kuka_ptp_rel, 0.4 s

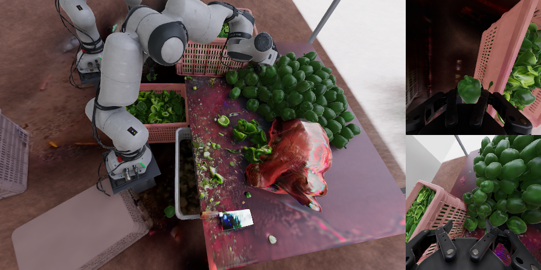R joints 26 27 -19 -99 60 147 -32, 763 -217 613, 48 44 -76, 6 -88 -46, 89. L joints 13 35 -25 -157 4 180 0, 279 230 271, -20 -21 -96, -20 -95 25, 56. Camera 68 -814 1302, 29 38 -88, 88 -46 9

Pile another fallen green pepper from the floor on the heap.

R: PTP_REL {A1 -3.80, A2 -5.14, A3 1.72, A4 -6.66, A5 5.77, A6 -10.66, A7 -6.07}
R: GRIP(89.1)
L: PTP_REL {A1 13.10, A2 -4.22, A3 -16.12, A4 -1.40, A5 -0.51, A6 -3.63, A7 3.60}
L: GRIP(16.6)
